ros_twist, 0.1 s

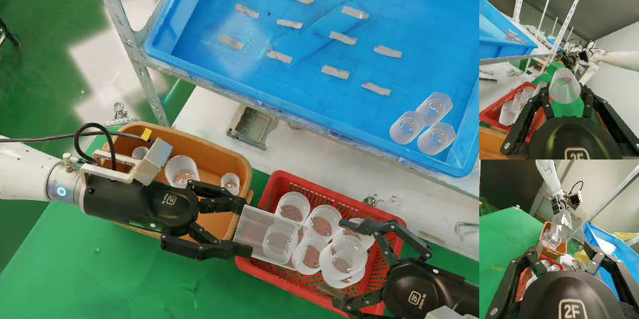R 377 -85 319, 10 97 -20, 81 4 58, 94. L 369 20 323, 10 -99 -1, -87 -10 48, 66. Camera 248 -7 886, 36 13 -92, 35 -94 0

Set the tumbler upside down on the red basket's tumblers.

right_twist: {linear: {x: -0.006, y: 0.004, z: -0.005}, angular: {x: 0.06, y: -0.04, z: -0.01}}
right_gripper: {position: 0.095}
left_twist: {linear: {x: -0.008, y: -0.009, z: 0.003}, angular: {x: -0.04, y: 0.05, z: -0.01}}
left_gripper: {position: 0.024}
